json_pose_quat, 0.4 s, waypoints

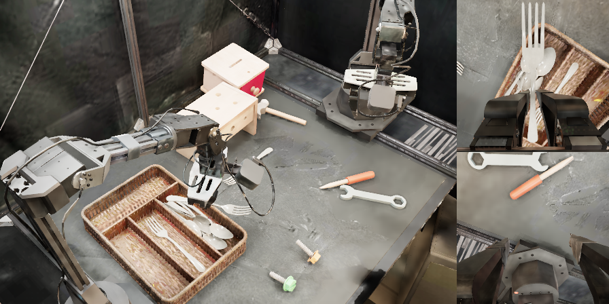R -134 -231 224, 1 -1 -100, 86 51 0, 59. L 22 152 128, 0 -3 -100, -47 88 -2, 6. Camera -464 611 917, 49 -53 -69, -74 -67 0
{"right": {"position": [-0.134, -0.231, 0.224], "rotation": [0.006, 0.495, 0.869, -0.003], "gripper": 0.059}, "left": {"position": [0.022, 0.152, 0.128], "rotation": [0.001, 0.242, -0.970, 0.013], "gripper": 0.006}}

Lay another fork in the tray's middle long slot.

{"left": {"position": [0.051, 0.215, 0.089], "rotation": [-0.001, 0.109, -0.994, -0.005], "gripper": 0.000}}
